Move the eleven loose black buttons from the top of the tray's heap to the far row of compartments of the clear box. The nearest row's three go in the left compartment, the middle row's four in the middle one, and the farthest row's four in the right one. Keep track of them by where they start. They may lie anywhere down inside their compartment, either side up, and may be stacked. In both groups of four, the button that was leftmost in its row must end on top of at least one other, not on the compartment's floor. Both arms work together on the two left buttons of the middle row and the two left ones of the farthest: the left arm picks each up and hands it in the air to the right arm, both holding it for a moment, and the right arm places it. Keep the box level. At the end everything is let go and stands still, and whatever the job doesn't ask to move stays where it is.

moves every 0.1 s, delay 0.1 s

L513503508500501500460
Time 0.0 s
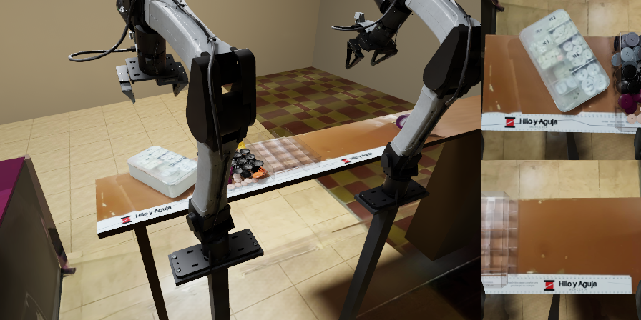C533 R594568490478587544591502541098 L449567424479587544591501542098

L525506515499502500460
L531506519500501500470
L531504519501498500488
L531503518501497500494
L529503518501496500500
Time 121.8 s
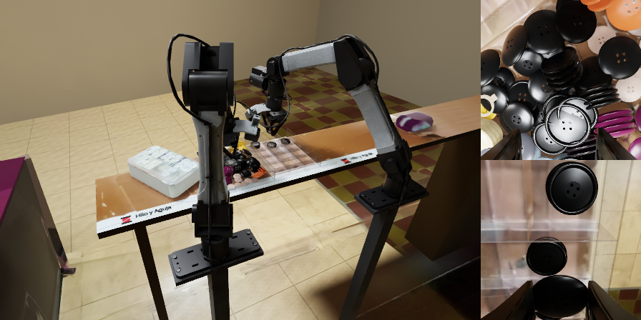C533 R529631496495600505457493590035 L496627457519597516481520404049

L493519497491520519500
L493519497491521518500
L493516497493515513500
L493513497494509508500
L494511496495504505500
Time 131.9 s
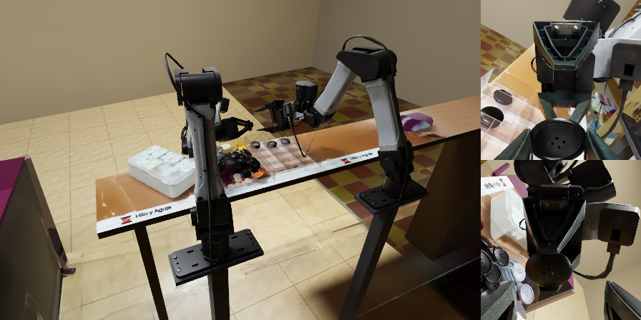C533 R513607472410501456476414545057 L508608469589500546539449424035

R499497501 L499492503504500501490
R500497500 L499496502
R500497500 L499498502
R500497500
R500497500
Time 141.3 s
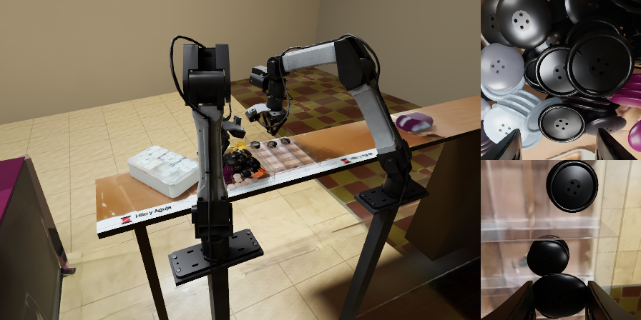C533 R529631496495600505459494591035 L481632458500600505544504410049

hold
hold
hold
hold
R501508498499500498500 L499508498497500499500
R501514497498500497500 L498514496495500499500
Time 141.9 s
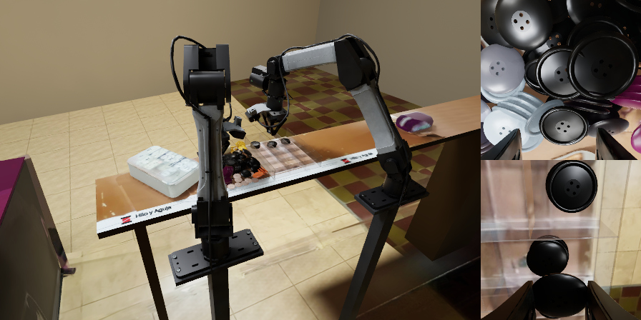C533 R529631495495600504459494591035 L481633459500600504544504410049

R502517497497500496500 L497517495495500499500
R502516498497500497500 L497514496495500499500
R502510499 L497510496497500499500
R501507500499500498500 L498506498
R502507499 L498504498
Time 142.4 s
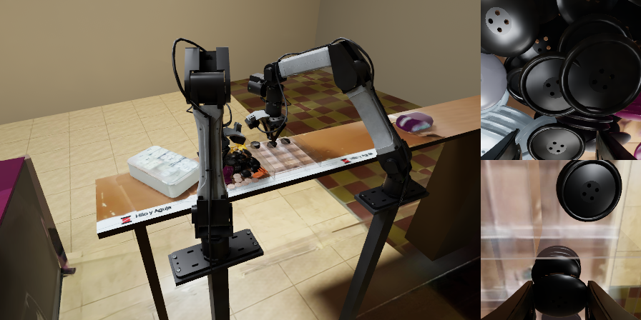C533 R530637494499600501459499591034 L481637458500600499544499410049

R501509499499500498500 L498504497
R502510499498500498500 L498504497
R503510499 L498504497
R502506500 L498504497
R501502500 L498504497
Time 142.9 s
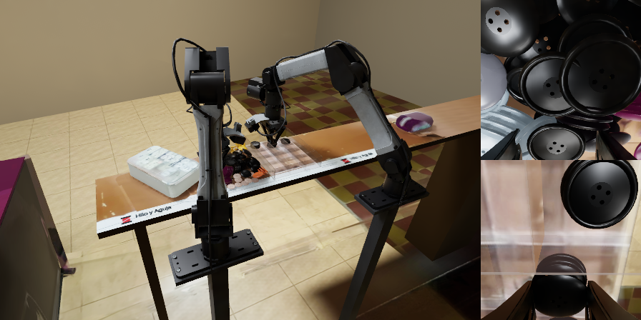C533 R530640494502600499459502591034 L481637458500600499544499410049

R502501500 L499504497
L499504497
L499504497
L499504497
R502501500 L499504497
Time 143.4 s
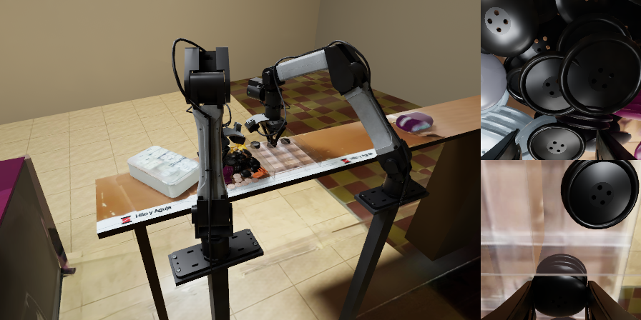C533 R530640494502600499459502591034 L481637458501600499543499410049

R502501499 L499504497
R502501499 L499504497
R502501499 L499503497
R502501499 L499503497
R502501499 L499504497
R502501499 L499504497
R502501499500500499514 L499503497498499500479
R501501499500500499514 L499503497498499500479
R501501499500500499509 L500503497499500500489
L500503497499500500493
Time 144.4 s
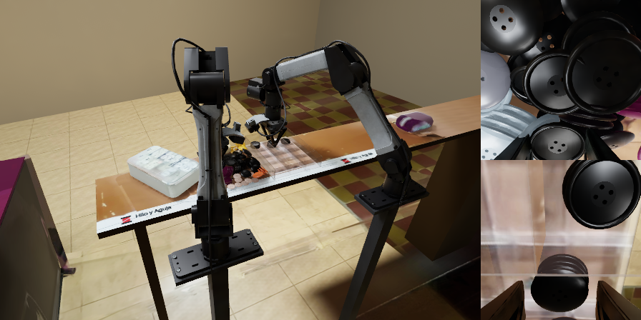C533 R531640494502600499459502591047 L480637458501600499543499410035

L500503497498500500493
L500503496498500500493
R499491502502500502500 L500495499501500501490
R497481503503500504500 L500487502504500501490
R496463504506500507500 L500470505510500501490
R493446506509500511500 L499453508515500502490
R492444506509498518511 L500449509519495496490
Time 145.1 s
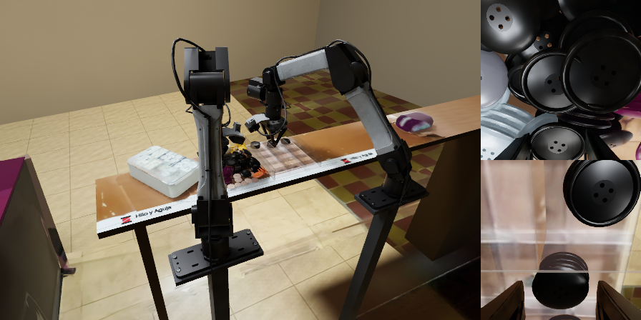C533 R530636494499600501459499591047 L480636457501600500543500410035

R493452505507495523511 L500450511522490491490
R495465500504492524505 L502458508520487485490
R498472499501490524500 L505463507518486481490
R496473495501488525500 L510464508518487479490
R493471492501487527500 L512462509519487478490
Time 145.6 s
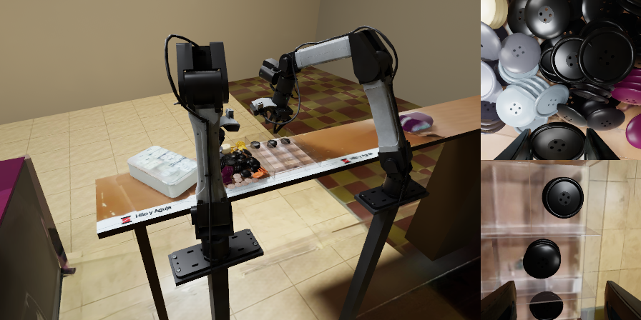C533 R529626495472596507457481588058 L479627458514597519557508418035

R491470487501486527500 L516461509518488477490
R491471485501485527500 L518461509518489476490
R491472483502485527500 L521463509517490475490
R491473482502485527500 L522463509517490474490
R491474481502485526500 L523464508516491473490
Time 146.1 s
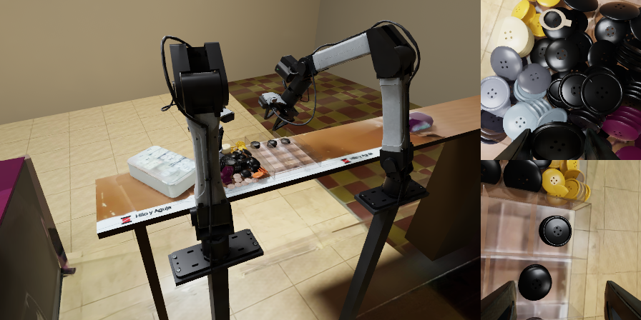C533 R526621491443582503454464581058 L482622461534586538571503429035

R491474481502484526500 L523463507515493473490
R492475480502484526500 L524463506514494472490
R493474480503484526500 L524463507514496472490
R493474479503484526500 L525463505512497471490
R493474478503483526500 L525462504512499470490
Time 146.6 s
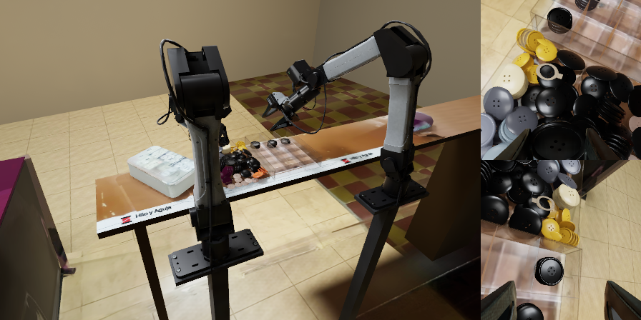C533 R523617486421561495455448572058 L489619464554565553576489436035

R494475478503483525500 L526462503511500470490
R495475478503483525500 L526462502509502470490
R495476478504482524500 L526464501507504470490
R496478478503482523500 L527467501506506469490
R495482478503482522500 L528474499502509469490
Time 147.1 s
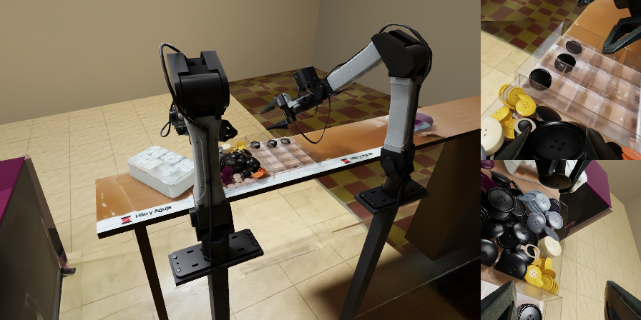C533 R519610480408534482462429559058 L495611468570535563571477433035

R495489479501483520500 L529480496498511470490
R498496483497487512500 L523482494495510477490
R497499484496487510500 L524484493493511481490
R495496487498488511500 L522483497497511484490
R495499487498488510500 L521485498498510486490
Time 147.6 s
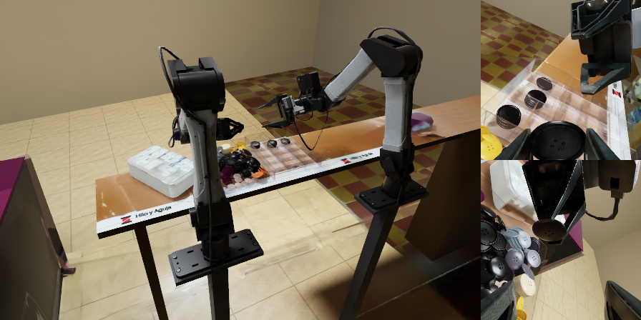C533 R516606477405514470473416546058 L501608470581512557557463427035

R497502488495490504500 L517490496495508489490
R497501488495491503500 L516489496495508490490
R495498489498491505500 L515487498498508492490
R493498490499491506500 L516488499498508492490
R493500490498490506500 L516488500498508492490
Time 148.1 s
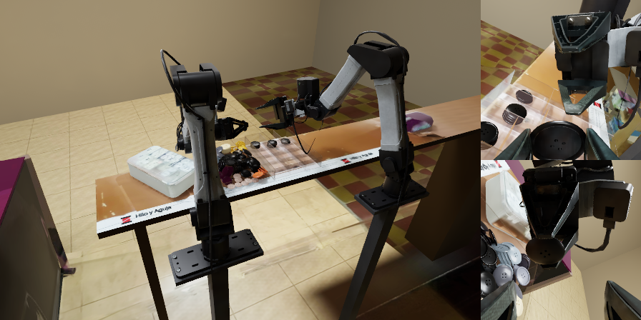C533 R514607474408505462478413543058 L504609470586503551547456424035

R494499492497492503500 L513488500498507494490
R496498494495494500500 L510488500497505495490
R496494497498496500500 L507484501500504498490
R496493498500497501500 L507483502502503499490
R496493499 L507483502504503500490
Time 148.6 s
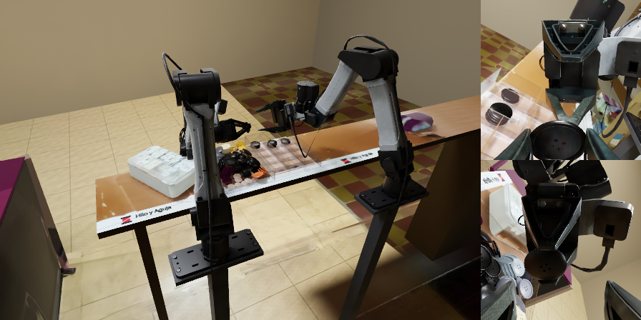C533 R514608472409502458477413545058 L506610469588501548541448425035

R496493499 L506482503505503501490
R496494500 L505484503505502501490
R497496500 L502486502505501501490
R499498501 L501488500504500501490
R500500500 L500489500504500501490
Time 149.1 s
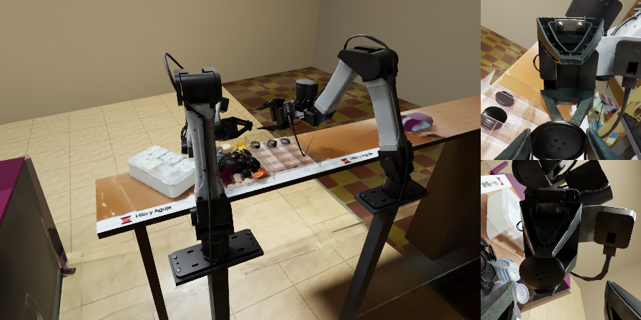C533 R513606472410501456477413544058 L508608470589500546539449423035

L500492500503500501490
L500497501
hold
hold
hold
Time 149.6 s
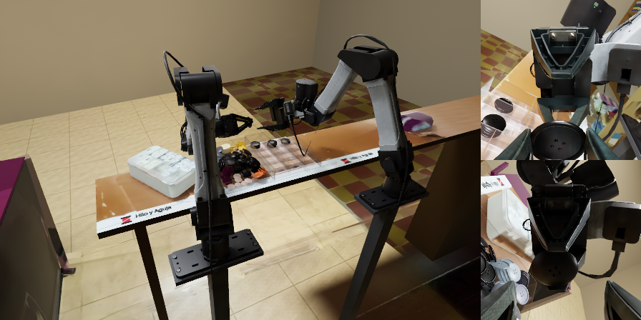C533 R513606472410501456477413544058 L508606470589499546540451422035

hold
R495501498
R491501496
R488501495
R489501496
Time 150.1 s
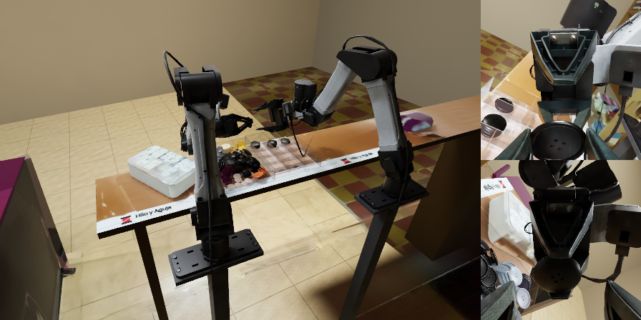C533 R511607470411501454476413543058 L508606470589499546540452422035

R490501498
R490500500
R490500500
R490500500
R493500501
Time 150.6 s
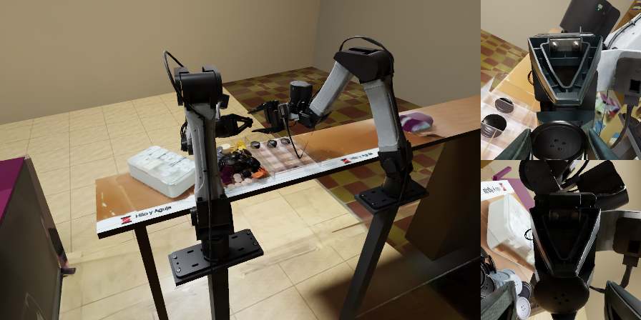C533 R508607468412501453476413543058 L508606470589500546540452422035

R496499502
R498499504
R498499504
R498499503
R498499503
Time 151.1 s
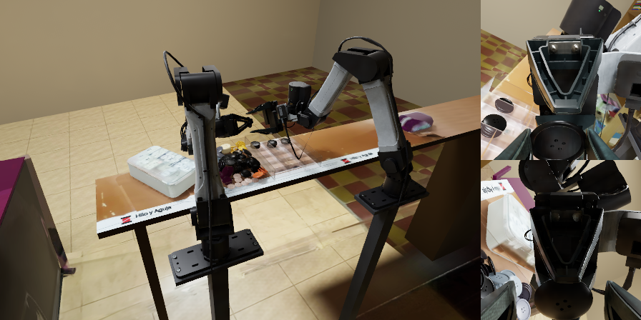C533 R507607468411501454476413543058 L508606470589500546540452422035

R499499503
R499499502
hold
hold
hold
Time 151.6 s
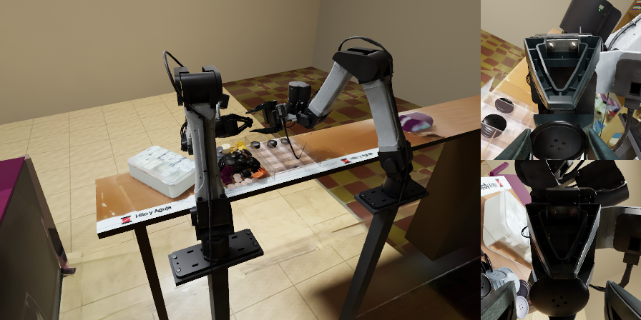C533 R507607468410501455477413544058 L508606470589500546540452422035

hold
R500500500500500500471
R500500500500500500471
R500500500500500500485
R500499500500500500494
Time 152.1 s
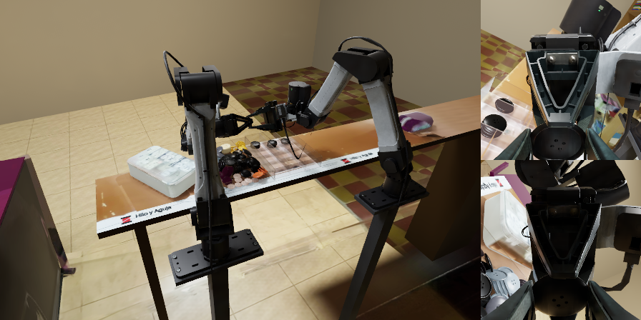C533 R507607468410502455477413544035 L508606470589499546540452422035

R500499500500500500494
R500499500500500500494
R500499500500500500504
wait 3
L500501499500500500515
L500501499500500500515
L500501499500500500511
hold
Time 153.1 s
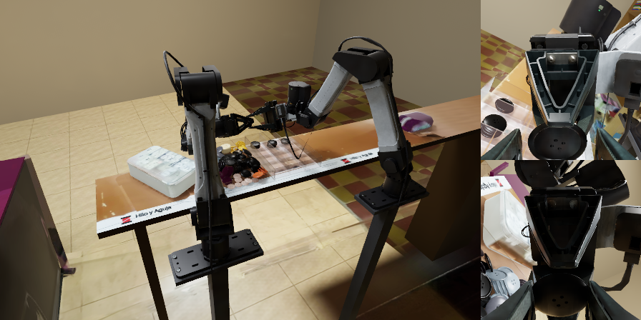C533 R507607469410502455477413544035 L508606470589499546540452422049

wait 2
R504500501 L495501497
R508500503 L489501494
R515500506 L479501489
R521500508 L470501484
R525502513498504495500 L474505486497497501500
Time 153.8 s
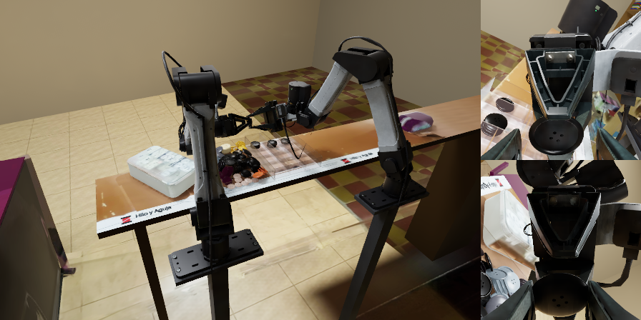C533 R508607470410502456477413544035 L503605469589499546540453422049

R525505513496508489500 L485509488495496503500
R524503512500510488500 L492511492496494508500
R521501515505512489500 L490511495501491512500
R521503519507514488500 L485511500505489519500
R519505522507515486500 L483514503502488522500
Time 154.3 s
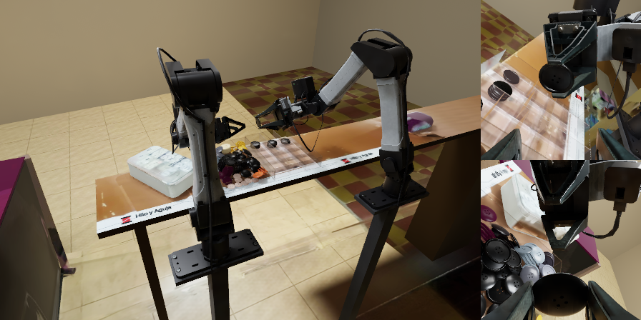C533 R516611474408519466463429560035 L500610464585512551547439436049

R518502524508514486500 L482514506501489525500
R516499527509514485500 L480511510502490528500
R516498528509513485500 L481512510500492528500
R516498529508513484500 L482513508498493528500
R517499529508513484500 L483514508496495528500
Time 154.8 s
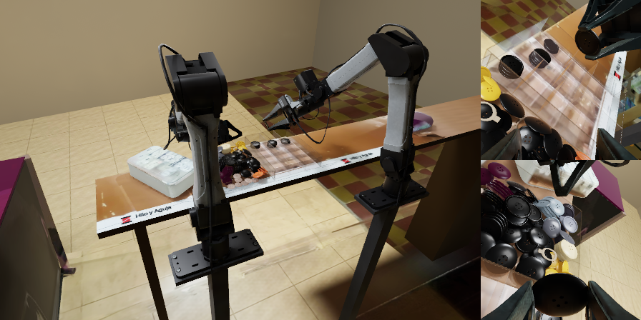C533 R523616480413545480455443569035 L496616463572541556569449449049

R517500528507513483500 L486513506494497527500
R518500528506513482500 L487513506493499527500
R518499528506512481500 L486513506493500527500
R518499529506512481500 L486513506493502526500
R518501529505512481500 L487514505492502526500
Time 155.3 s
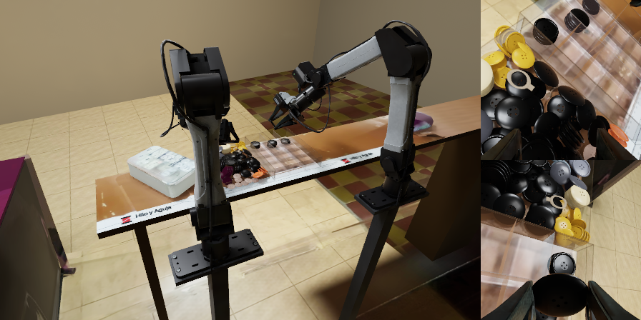C533 R530618488427568493452457576035 L493620463555568549582466455049

R519505528504512480500 L488517504490503525500
R519510527502512479500 L488521503488504525500
R519514525500512478500 L488524503487505524500
R518515524500512477500 L488524502487506524500
R517516523500511477500 L489523502487507523500
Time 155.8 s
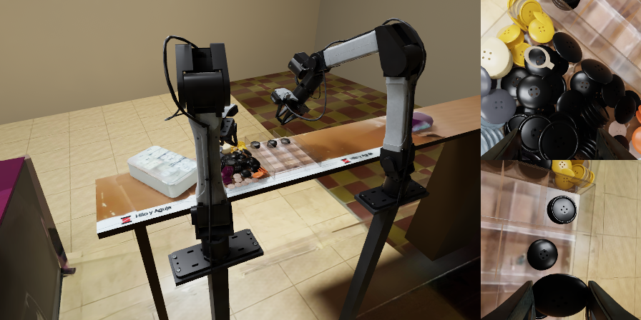C533 R537619496450587502452471583035 L492624463535587534587484453049

R516517522500511477500 L490522502486507523500
R512520516500509479500 L490521502487508522500
R508521512500508481500 L491519502488507519500
R506519509500507484500 L491517501490506516500
R503514507501505490500 L492514501493504511500
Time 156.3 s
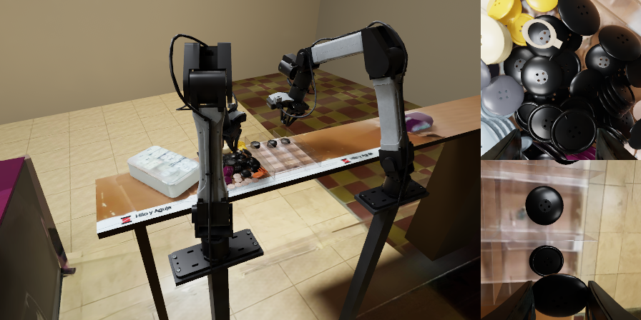C533 R542625501477597505455485588035 L491628463515597516584496445049

R503512505501504491500 L493513501494504509500
R502511503500503491500 L494513500493504509500
R500513502499503491500 L496514500492504509500
R500515501498503491500 L496514499492504509500
R501515501498504491500 L496514499492504509500
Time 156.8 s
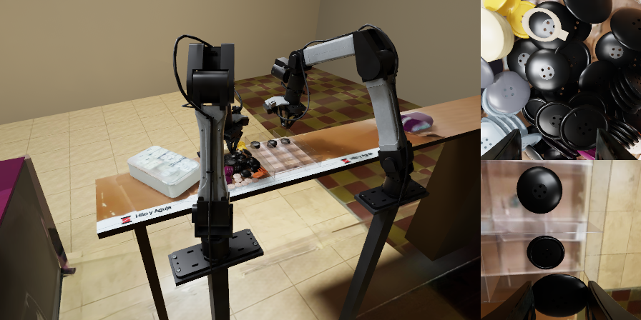C533 R543628502489599507457489590035 L491630463507599510581501441049

R500512501499503493500 L496512500493503507500
R500509502500502496500 L496511500495502505500
R500506501 L496511500496501503500
R500505501 L497510499496501502500
R499506500 L497510499496501501500
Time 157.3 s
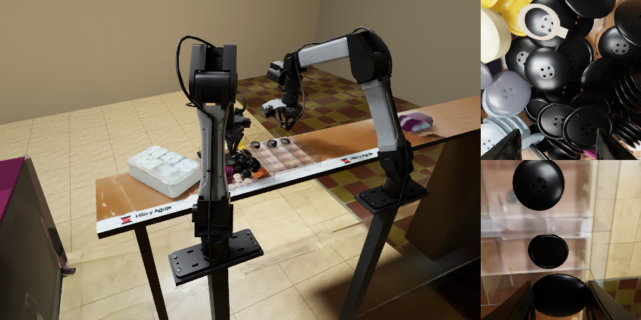C533 R543630502495600507459491591035 L490630464502600508579503439049

R499506500 L498510499496501501500
R499505499 L498509498497500501500
R499504499 L498505499
hold
hold
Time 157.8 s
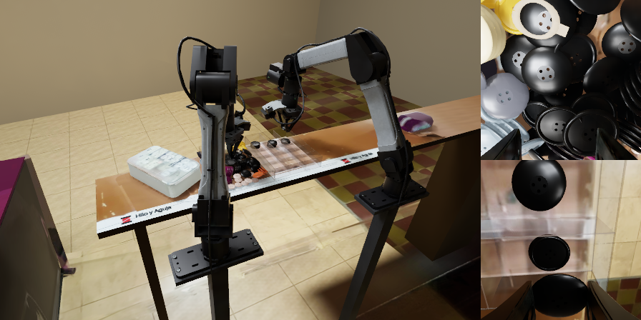C533 R544631502495600506459492591035 L490632463501600505579502438049

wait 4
R500508499498499499500 L499507499498500500500
R500515499496500498500 L498512498496500500500
R500519498495500497500 L498515497495500500500
R500517498496500497500 L498513498496500500500
R499512498497500498500 L499509499
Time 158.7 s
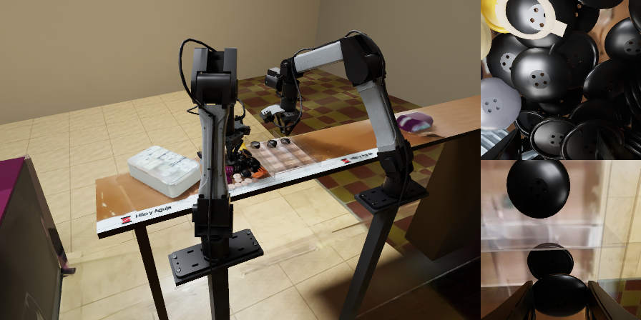C533 R543637502499600503459497591035 L489637462501600500579499438049

R499508498 L499504500
R500507498498500499500 L499504498
R502508498497500499500 L499504499
R502510498497500498500 L499504498
R502509498 L499504498
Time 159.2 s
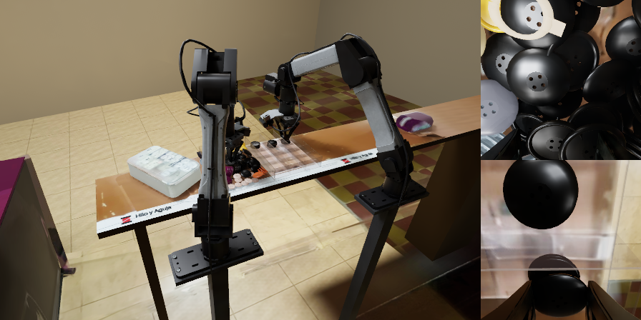C533 R543640501501600500459501591035 L489637462501600499579499438049

R501505499 L499504498
L499504498
L499504498
L499504498
L499504498
L499504498
L499504498
L499503498
L499504498
L499503498
L499503498
L499503498
L499503498
R501500499500500500514 L499503498498500500478
R501500499500500500514 L499503498498500500478
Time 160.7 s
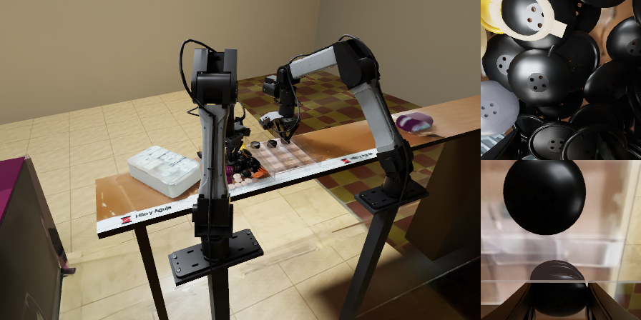C533 R544641501502600499459502591039 L489637463500600500578500438039

R501500499499500500509 L500503497498500500488
R502500499 L500503497498500500493
L500503497498500500493
L500503497498500500493
R499490501502500502500 L500495499500500500490
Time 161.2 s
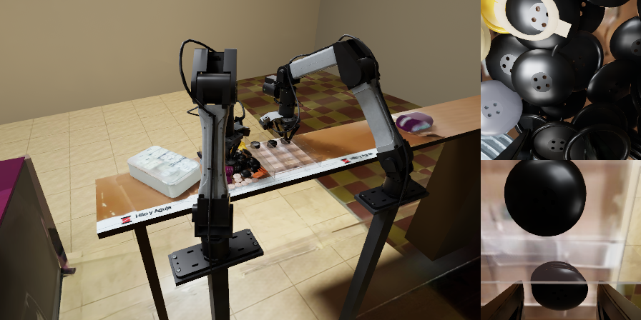C533 R543641501501600498459502591048 L489637463500600500578500438035

R497479503505500503500 L500487501503500500490
R496461505508500507500 L500470504508500500490
R494443508512500510500 L500453507513500500490
R495441507512498516511 L501450507517497494490
R496450504509495521511 L502449509521494489490
